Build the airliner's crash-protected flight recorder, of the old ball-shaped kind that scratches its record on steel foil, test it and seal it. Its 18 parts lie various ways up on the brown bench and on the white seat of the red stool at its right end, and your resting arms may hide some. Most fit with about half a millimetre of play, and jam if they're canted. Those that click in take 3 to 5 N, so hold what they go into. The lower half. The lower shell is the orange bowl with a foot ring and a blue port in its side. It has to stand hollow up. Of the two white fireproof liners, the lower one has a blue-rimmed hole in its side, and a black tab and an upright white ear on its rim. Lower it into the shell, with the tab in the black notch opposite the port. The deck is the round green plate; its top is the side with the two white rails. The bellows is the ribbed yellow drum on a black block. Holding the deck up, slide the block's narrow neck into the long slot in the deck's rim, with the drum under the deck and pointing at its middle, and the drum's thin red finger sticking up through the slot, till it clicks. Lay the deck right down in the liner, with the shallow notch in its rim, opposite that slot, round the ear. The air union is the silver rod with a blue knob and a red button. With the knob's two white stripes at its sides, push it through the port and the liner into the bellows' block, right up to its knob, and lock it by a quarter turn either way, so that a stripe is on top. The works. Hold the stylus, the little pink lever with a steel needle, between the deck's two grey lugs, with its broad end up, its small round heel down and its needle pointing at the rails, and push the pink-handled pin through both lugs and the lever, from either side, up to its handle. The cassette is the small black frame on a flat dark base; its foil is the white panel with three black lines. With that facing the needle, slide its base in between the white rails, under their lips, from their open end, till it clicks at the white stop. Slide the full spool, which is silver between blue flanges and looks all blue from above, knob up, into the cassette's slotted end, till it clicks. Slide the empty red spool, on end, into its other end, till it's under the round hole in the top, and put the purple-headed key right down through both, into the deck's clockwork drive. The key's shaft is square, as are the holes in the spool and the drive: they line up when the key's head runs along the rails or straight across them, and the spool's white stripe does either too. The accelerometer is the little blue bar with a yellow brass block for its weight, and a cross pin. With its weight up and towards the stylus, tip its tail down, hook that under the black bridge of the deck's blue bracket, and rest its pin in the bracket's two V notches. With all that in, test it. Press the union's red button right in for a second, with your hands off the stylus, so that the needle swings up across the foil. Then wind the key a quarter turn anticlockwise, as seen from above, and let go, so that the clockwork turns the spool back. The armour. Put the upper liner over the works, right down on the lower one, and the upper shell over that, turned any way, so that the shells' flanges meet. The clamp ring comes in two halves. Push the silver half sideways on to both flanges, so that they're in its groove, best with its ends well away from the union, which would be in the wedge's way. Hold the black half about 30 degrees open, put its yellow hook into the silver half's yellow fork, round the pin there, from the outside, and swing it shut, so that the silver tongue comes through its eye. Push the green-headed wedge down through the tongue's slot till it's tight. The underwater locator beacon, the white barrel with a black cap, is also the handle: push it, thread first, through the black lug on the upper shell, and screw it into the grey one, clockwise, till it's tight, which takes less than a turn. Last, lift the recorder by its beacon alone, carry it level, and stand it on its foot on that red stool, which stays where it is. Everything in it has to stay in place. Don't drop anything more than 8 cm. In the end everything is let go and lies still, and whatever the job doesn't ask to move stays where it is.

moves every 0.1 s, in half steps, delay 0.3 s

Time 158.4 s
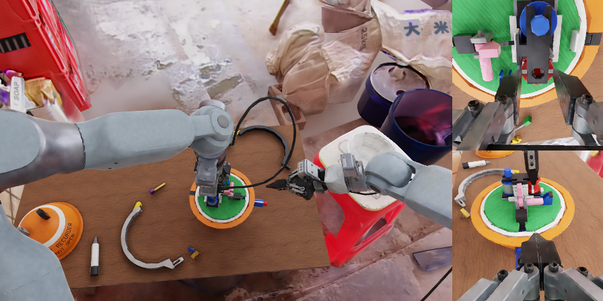C561 R527695332415552506508502600000e642614265 L488701340498600509400497509029e424581292

L500500500500500500507
hold
hold
L500476502
L501450504
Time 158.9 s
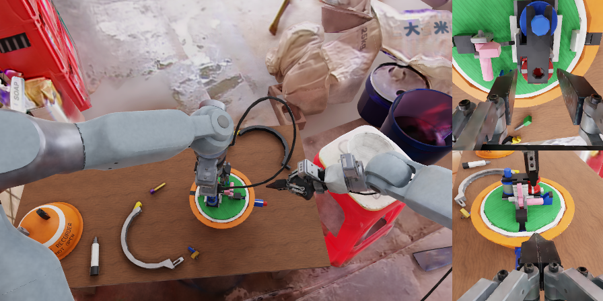C561 R527695332415552506508502600000e642614265 L488700340498600509400497509037e424580292

L498438498504488497493
L494440487507476495493
L490466470507470495495
L490484464507468493500
